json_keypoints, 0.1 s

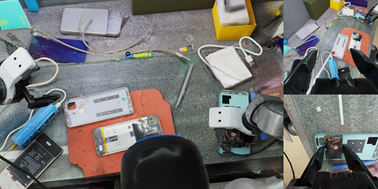R 206 -208 14, 3 17 -99, 98 -21 0, 46. L 323 212 159, 38 -68 -63, -87 -50 1, 81. Camera -68 46 882, 42 -5 -90, -11 -99 0
{"right": {"points": [202.3, -227.9, 131.8, 174.4, -200.9, 13.7, 238.6, -214.6, 13.6]}, "left": {"points": [276.6, 293.8, 234.0, 278.8, 187.3, 159.2, 366.3, 237.6, 158.3]}}

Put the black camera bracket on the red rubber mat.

{"right": {"points": [200.9, -227.1, 138.0, 194.2, -205.5, 19.7, 213.7, -209.8, 19.5]}, "left": {"points": [276.8, 293.7, 234.1, 278.2, 186.9, 159.4, 366.9, 237.7, 158.2]}}
